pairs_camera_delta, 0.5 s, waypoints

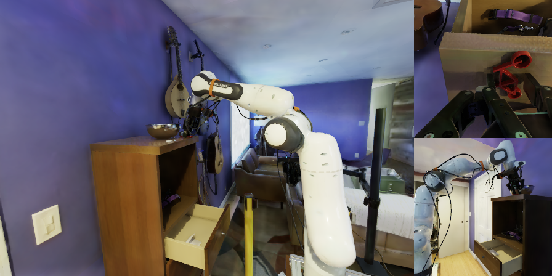R -113 -17 921, -35 91 23, -31 12 -94, 38. Camera 702, -4 -99 -12

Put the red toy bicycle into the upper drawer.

position x=+4 y=-10 z=-3 rotation rx=-0.1 ry=+0.0 rz=+0.0 grip=-38
